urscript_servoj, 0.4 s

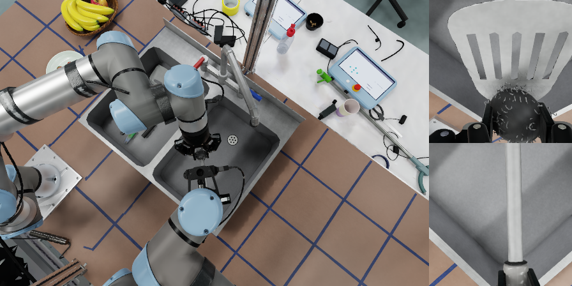R joints 89 -99 103 -94 -91 -49, 430 -250 291, -2 -2 -100, 76 -65 0, 20. L joints -116 -124 -54 -100 68 -73, 526 -140 292, -26 -29 -92, 75 -67 0, 39. Camera 492 -229 976, 13 12 -98, 64 -77 -1
servoj([1.5589, -1.7203, 1.7978, -1.6351, -1.5929, -0.8627]) # right
rq_move(198) # right
servoj([-2.0207, -2.1586, -0.9371, -1.7466, 1.1826, -1.2703]) # left
rq_move(142) # left

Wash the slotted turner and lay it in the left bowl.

rq_move(255) # right
servoj([-1.9790, -2.1737, -0.8968, -1.7920, 1.1836, -1.2234]) # left
rq_move(255) # left
